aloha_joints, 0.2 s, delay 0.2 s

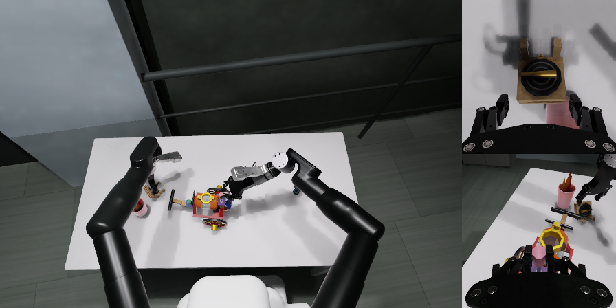R joints 76 37 -85 -76 52 2 62, 429 7 223, -20 84 -50, 97 23 1, 15. L joints -96 21 132 -44 -34 48 -72, 532 320 86, -12 19 -97, -85 -53 0, 66. Camera 50 -2 1277, 46 -3 -89, -6 -100 0
[-1.675, 0.371, 2.303, -0.772, -0.599, 0.842, -1.251, 0.98, 1.335, 0.643, -1.475, -1.333, 0.902, 0.028, 1.082, 0.22]

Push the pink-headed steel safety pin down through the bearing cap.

[-1.675, 0.371, 2.306, -0.772, -0.603, 0.839, -1.251, 1.00, 1.327, 0.637, -1.485, -1.321, 0.904, 0.018, 1.081, 0.00]
